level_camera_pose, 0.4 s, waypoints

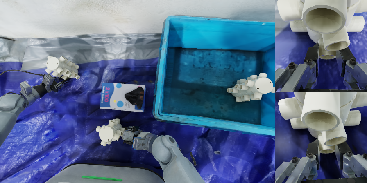R -167 782 -110, -70 70 13, 19 0 98, 23. L -510 779 197, 47 67 57, 77 0 -63, 23. Camera 791, -11 99 13, 99 11 0
R458695222430570513519500598023 L373695299547567557577500437023

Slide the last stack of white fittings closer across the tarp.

R458694222430570513519500598000 L373693299547567557577500437000
